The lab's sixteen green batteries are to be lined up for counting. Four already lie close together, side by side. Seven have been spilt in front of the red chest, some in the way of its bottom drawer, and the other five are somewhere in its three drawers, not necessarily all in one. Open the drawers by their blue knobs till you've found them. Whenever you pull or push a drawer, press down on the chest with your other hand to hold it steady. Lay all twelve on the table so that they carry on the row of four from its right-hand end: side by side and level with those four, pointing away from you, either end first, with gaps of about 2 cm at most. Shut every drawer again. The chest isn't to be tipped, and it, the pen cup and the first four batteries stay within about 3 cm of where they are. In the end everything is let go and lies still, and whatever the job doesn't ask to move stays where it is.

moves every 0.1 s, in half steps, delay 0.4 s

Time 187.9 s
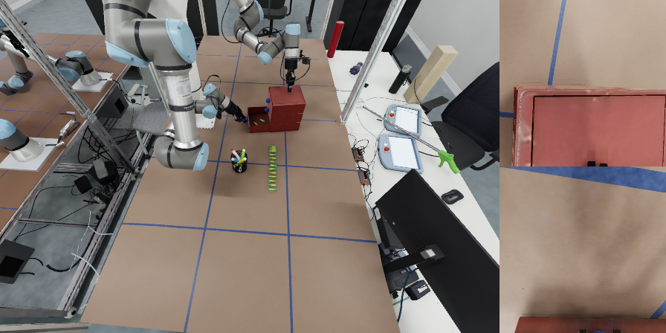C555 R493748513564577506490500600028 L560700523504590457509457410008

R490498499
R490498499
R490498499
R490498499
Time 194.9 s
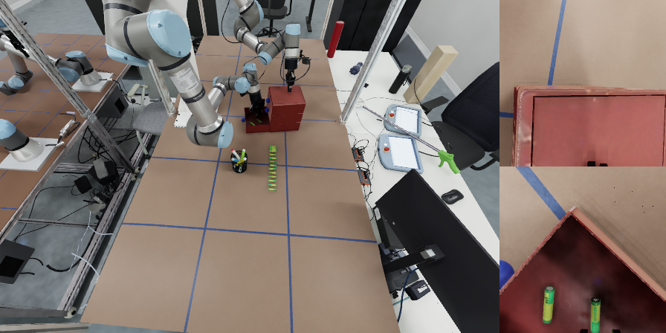C555 R516746519521596482567499574026 L560700523504590457509457410008

R500518498498502502487
R498512498498502502487
R498506498500502502487
R498502502
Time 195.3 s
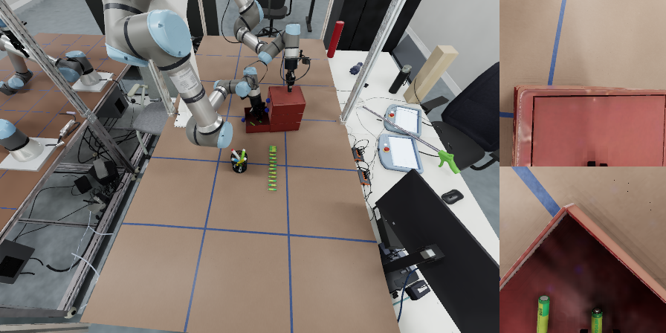C555 R517751519521596482567499574026 L560700523504590457509457410008

hold
hold
hold
hold
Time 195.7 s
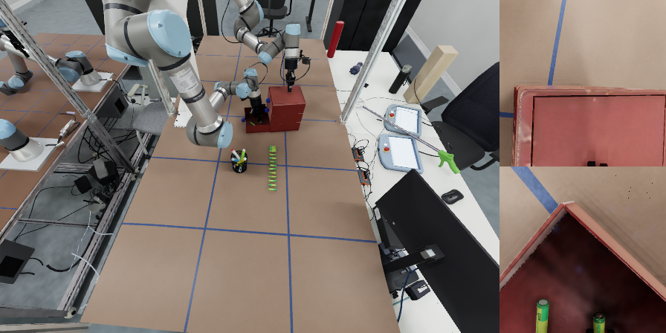C555 R517753518520596481567500574014 L560700523504590457509457410008

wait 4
R500500500498500500487
R500500500498500500487
R500500500500500500487
hold
R496472504500498500492
